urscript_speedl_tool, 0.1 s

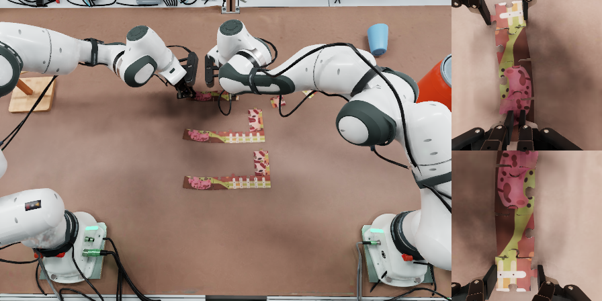R 8 1026 633, 0 100 -1, -5 1 100, 54. L -148 1022 627, 37 93 -3, -9 0 -100, 12. Camera 1038, -1 94 35, 100 2 0

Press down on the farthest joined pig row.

speedl(in_tool([0.003, 0.007, 0.000, 0.00, 0.00, 0.00]), a=5) # right
rq_move(132) # right
speedl(in_tool([0.000, 0.000, 0.000, 0.00, 0.00, 0.00]), a=5) # left
rq_move(220) # left
